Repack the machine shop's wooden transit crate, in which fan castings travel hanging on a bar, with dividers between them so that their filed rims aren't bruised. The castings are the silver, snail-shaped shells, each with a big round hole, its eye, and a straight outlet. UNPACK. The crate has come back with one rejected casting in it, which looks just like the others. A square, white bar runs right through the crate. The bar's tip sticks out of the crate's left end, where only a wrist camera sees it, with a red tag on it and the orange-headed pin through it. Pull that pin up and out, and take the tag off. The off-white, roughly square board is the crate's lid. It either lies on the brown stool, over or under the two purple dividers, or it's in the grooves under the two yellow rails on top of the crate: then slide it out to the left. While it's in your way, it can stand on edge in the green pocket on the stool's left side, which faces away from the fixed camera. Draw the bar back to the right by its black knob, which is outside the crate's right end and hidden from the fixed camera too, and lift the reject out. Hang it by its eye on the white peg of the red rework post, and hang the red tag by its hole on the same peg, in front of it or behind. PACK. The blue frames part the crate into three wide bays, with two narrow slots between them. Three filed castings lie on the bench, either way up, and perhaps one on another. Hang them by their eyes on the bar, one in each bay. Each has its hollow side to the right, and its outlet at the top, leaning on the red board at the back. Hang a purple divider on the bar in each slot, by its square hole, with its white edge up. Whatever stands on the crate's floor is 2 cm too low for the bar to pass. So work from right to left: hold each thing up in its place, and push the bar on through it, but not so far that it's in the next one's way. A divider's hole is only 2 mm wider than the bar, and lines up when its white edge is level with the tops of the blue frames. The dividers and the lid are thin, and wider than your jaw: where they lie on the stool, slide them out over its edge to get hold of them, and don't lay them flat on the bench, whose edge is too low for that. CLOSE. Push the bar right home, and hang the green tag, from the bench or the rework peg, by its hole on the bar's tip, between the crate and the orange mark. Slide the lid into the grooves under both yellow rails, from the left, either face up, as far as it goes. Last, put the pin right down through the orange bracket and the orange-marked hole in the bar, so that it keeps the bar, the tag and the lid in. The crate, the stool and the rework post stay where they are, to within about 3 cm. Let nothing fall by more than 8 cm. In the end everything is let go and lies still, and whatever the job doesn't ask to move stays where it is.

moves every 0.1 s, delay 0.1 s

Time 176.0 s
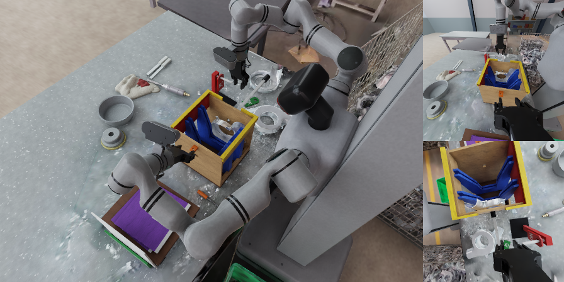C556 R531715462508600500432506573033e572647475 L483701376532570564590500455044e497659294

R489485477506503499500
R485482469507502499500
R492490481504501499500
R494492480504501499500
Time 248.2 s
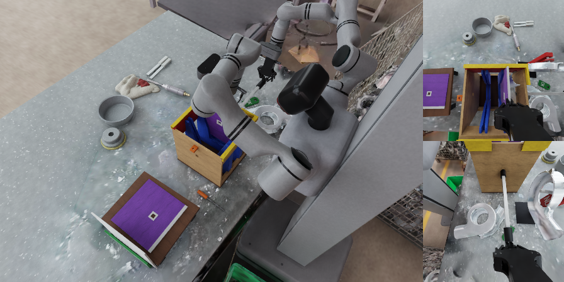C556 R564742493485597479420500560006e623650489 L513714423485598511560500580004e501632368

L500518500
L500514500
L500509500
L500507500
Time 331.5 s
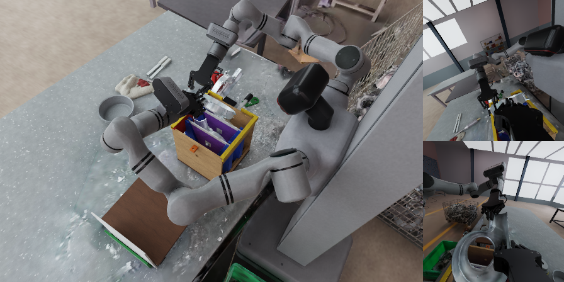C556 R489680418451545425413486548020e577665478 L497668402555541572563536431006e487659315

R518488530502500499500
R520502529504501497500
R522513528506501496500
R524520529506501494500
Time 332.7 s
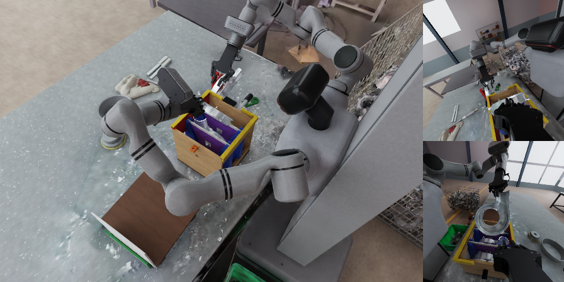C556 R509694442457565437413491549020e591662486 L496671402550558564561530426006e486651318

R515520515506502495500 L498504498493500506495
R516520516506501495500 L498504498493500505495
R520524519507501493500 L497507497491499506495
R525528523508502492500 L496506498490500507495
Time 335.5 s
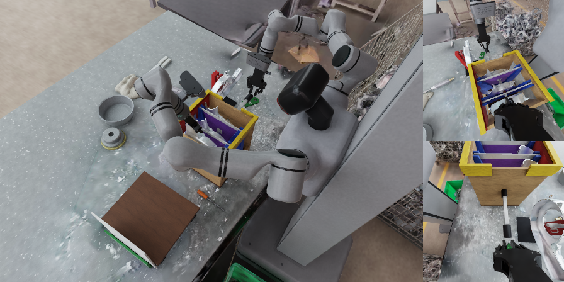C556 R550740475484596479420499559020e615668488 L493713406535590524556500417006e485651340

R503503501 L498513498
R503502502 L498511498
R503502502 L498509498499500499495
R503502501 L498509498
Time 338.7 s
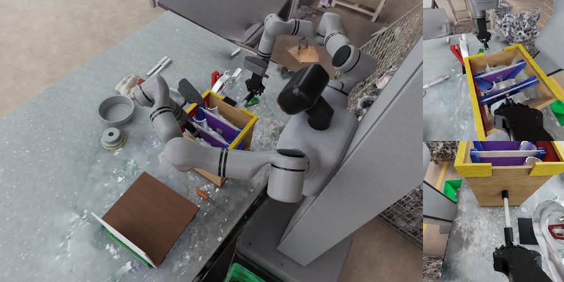C556 R547742469486597481420501560006e610670488 L492720406537590522555497417006e486656343

R482498478
R480499475
R482498476498498502500
R485498480
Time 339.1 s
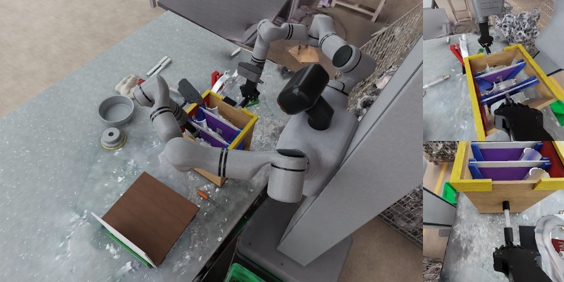C556 R541742462486597480419500559006e604671487 L492720406537590522555497417006e486656343

R486499481
R487498482
R488498485 L499503501499500498495
R489498486 L499506501498500497495
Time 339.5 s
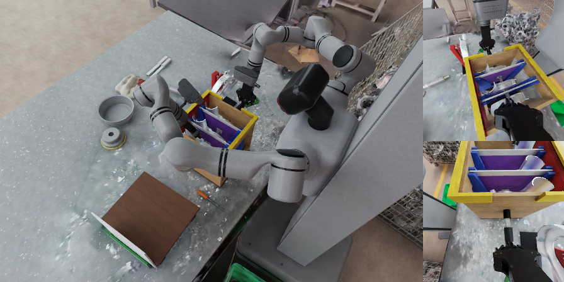C556 R537742457486597480420501559006e599672486 L491720406538590522556497417006e486656344

R491498488 L501507502497500498495
R492498490 L501505502498500498495
R494498492 L501502502
R495499494 L501504501499500498495
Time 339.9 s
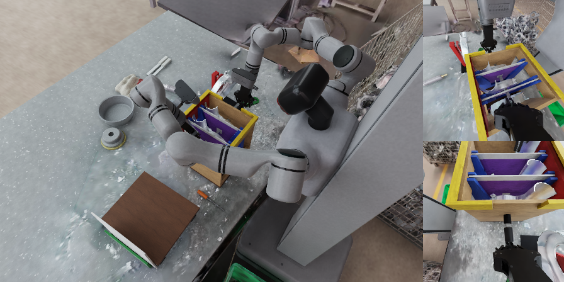C556 R536742454486597480419501559006e597672485 L491723406541589520556493418006e487656348

R496499496 L500505502498501498495
R496499496 L500507502498501497495
R497498496 L501505503498501498495
R497498496 L502503501
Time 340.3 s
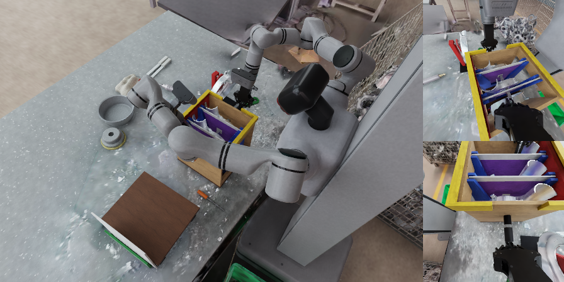C556 R535742454486597480419501559006e597673485 L490725407544588518556489418006e488656352

R497498496 L502501501
R497498496
R497498496
R497499497
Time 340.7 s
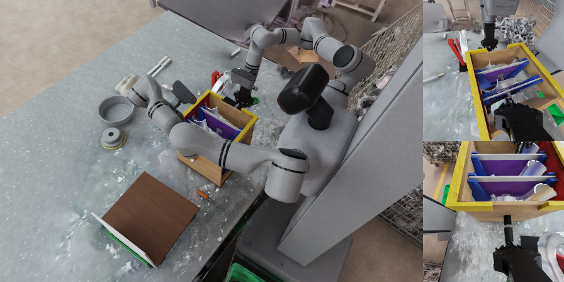C556 R535742454486597480419501559006e597672485 L491725407544588517555489417006e489656353

R497499497
R498499497
R498499497
R497499497
R497499497
R498499497
R498499497
R497499497
R497499497
R498499497
R506497507501494502540 L500501500500500500521
R514494517502488502540 L500501499500500500521
R515499521503486501540 L494487497500500500517
R516507520505485500521 L486473495
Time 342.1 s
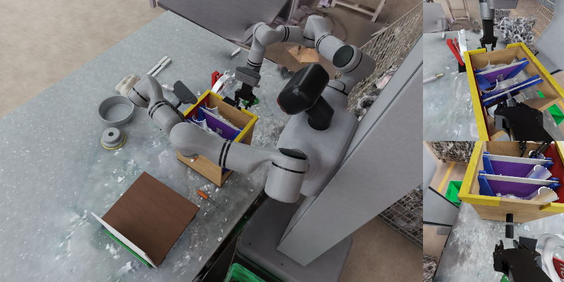C556 R538740458485597479411496545048e600671486 L491724406544588517555488417025e489655354

R511507511503491499509 L488477498
R509506510503492499500 L498475505505497498500
R510507512503488500500 L504468509509495494500
R510507512503490500500 L502471507509495495500
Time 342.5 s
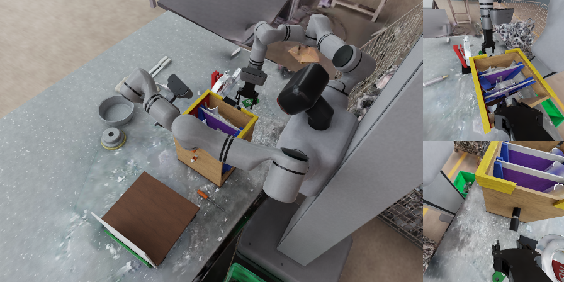C556 R541743461488597480404494528056e602671487 L489713408547585523557491418025e489651353

R511507513503489499500 L506478509510494494500
R512508514504484500500 L511480513514493491500
R513509514504483500500 L512488511515491489500
R513509514504483500500 L512496509515491489500
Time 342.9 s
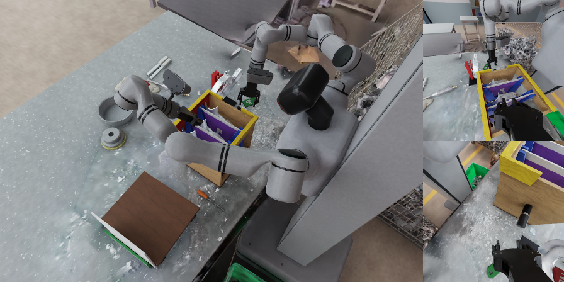C556 R545745464491598482401492506056e604671487 L494705413554573541563498422025e486656342

R512509514504483499500 L514498508514490488500
R512509513503483499500 L516495508513490487500
R511508512503482500500 L518491506513490488500
R512508511503482500500 L519487505514490488500
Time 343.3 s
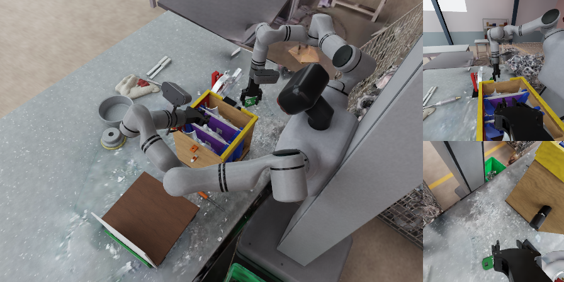C556 R548748468494598483403490478056e605671487 L501703416558554561572500431025e488669327

R512508511503483499500 L518485503514489488500
R511508511502483499500 L517486503513489488500
R511508510502483500500 L509492501508493493500e516525484
R512507509502483500500 L501498500502497497500e507512496
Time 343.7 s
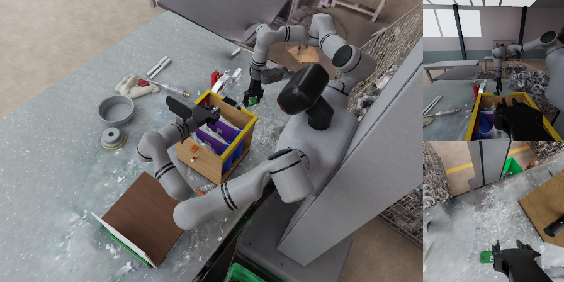C556 R552752470498599484414490450056e606671487 L508698418556534576581500441025e493681316

R513508509502482499500
R512508509502482500500
R512508508502482500500
R513508508502483500500
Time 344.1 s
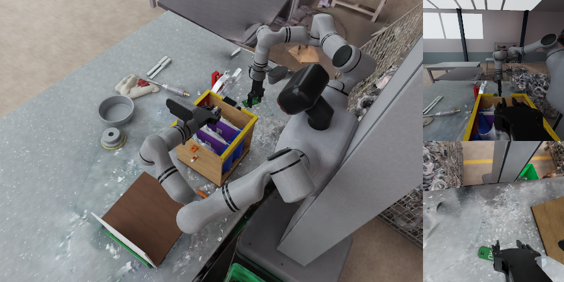C556 R555754472500599485429490430056e607671487 L508698418556534576581500441025e494683316

R513507509502483500500
R513507510502482500500
R512507511502482500500e506505499
R511507511502483500500e506505499
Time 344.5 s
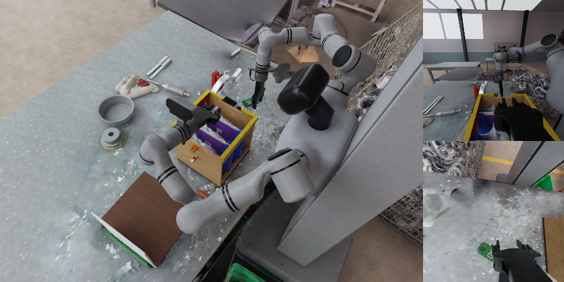C556 R558756475501599488452490413056e609671487 L508698418555534576581500441025e494683316

R512508511502483500500
R510507512502482501500
R509506514502482501500
R508506515503483500500
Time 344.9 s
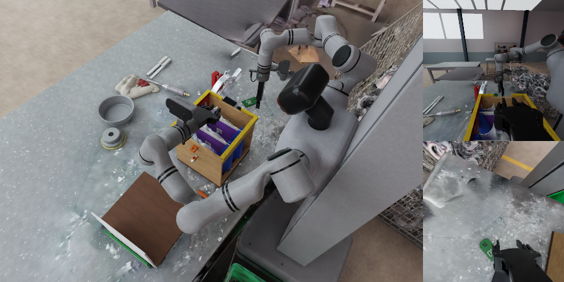C556 R560759478502599490478490403056e611672487 L508698418555534576581500441025e494683316

R506505518503483500500
R504504519503482501500
R502503520504483501500
R502503520504483501500
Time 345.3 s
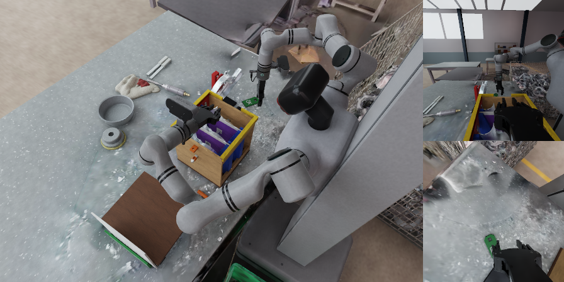C556 R561761484502600494505493400056e611671487 L508698418555534576581500441025e494683316

R500502520503484501500
R500501519503487500500
R500501516503490500500
R501501513503491500500
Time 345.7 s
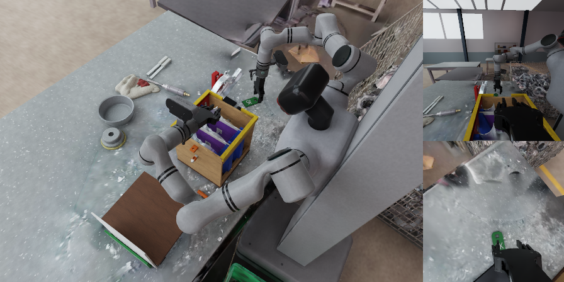C556 R559761490500600497526497403056e610670488 L508698418555534576581500441025e494683316

R502501512502493500500
R501500511502494500500
R501500510502495499500
R501500510502495499500
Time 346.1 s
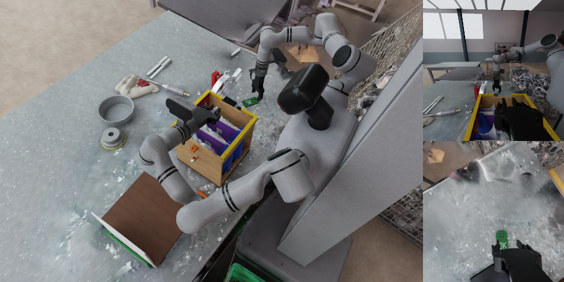C556 R558761493499600499536499407056e610670488 L508698418555534576581500441025e494683316

R502501510502495500500
R503501506501497500500
R505501504
R505500504
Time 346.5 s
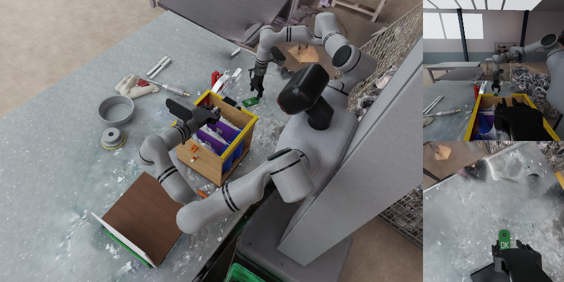C556 R557762494498600500540500408056e610670488 L508698418555534576581500441025e494683316

R505500504
R505500503
R504501503
R504501503
R504500503
R504500502
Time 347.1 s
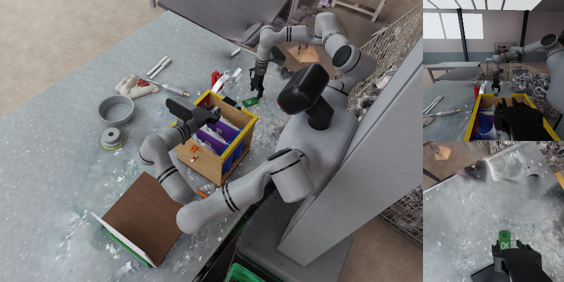C556 R558761495498600500540500408056e610670488 L508698418555534576581500441025e494683316

R504500502
R504500502
R504500503
R504501503
R504501502
R503500502
R503500502
R504510502
R504518502
R504518501500499498500
R502514500
R501513501
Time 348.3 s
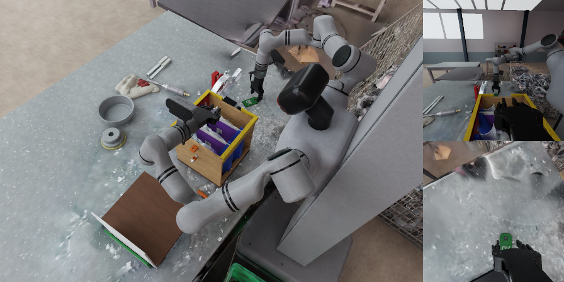C556 R558768495499600500540500409056e609673487 L508698418555534576581500441025e494683316

R502512501
R503509501
R503508501
R503508501
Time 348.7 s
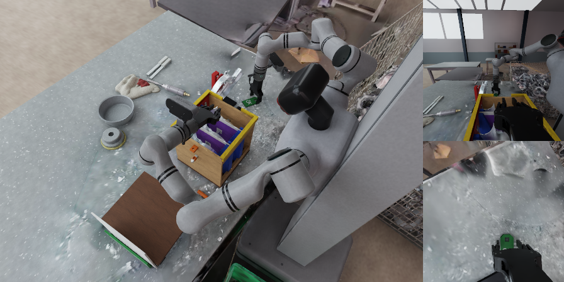C556 R558771495499600500541500409056e608675486 L508698418555534576581500441025e494683316

R503509501
R503509501
R503506501
R504503501
